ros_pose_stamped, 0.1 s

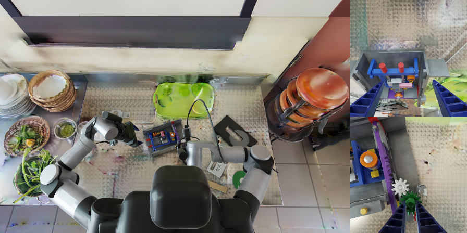R 366 -88 71, 48 7 -88, 14 -99 0, 16. L 404 178 100, 13 -38 -92, 94 34 0, 77. Camera 44 -2 1171, 41 -2 -91, 0 -100 2
right_pose: {position: {x: 0.3658, y: -0.0878, z: 0.0707}, orientation: {x: -0.966, y: -0.068, z: -0.249, w: 0.017}}
right_gripper: {position: 0.0164}
left_pose: {position: {x: 0.4045, y: 0.1780, z: 0.0997}, orientation: {x: 0.562, y: 0.801, z: -0.118, w: 0.166}}
left_gripper: {position: 0.0774}

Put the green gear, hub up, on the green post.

right_pose: {position: {x: 0.3659, y: -0.0878, z: 0.0690}, orientation: {x: -0.966, y: -0.066, z: -0.248, w: 0.017}}
right_gripper: {position: 0.0000}
left_pose: {position: {x: 0.4043, y: 0.1782, z: 0.0995}, orientation: {x: 0.562, y: 0.802, z: -0.119, w: 0.166}}
left_gripper: {position: 0.0788}
